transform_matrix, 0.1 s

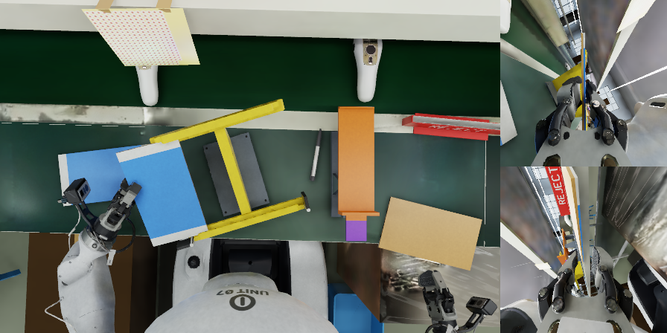R 38 -493 4, 96 11 -24, -25 6 -97, 26. L 273 257 151, 76 -60 23, -37 -11 92, 6. Camera 298 -12 962, 3 1 -100, 0 -100 -1
right matrix: 0.095 -0.245 0.965 0.038 -0.991 0.063 0.114 -0.493 -0.089 -0.967 -0.237 0.004; gripper: 0.026
left matrix: 0.531 -0.369 0.763 0.273 0.790 -0.110 -0.603 0.257 0.307 0.923 0.233 0.151; gripper: 0.006

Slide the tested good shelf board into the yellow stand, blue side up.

right matrix: 0.095 -0.245 0.965 0.038 -0.992 0.062 0.114 -0.493 -0.087 -0.968 -0.237 0.004; gripper: 0.027
left matrix: 0.529 -0.376 0.761 0.275 0.792 -0.103 -0.602 0.251 0.305 0.921 0.243 0.152; gripper: 0.000
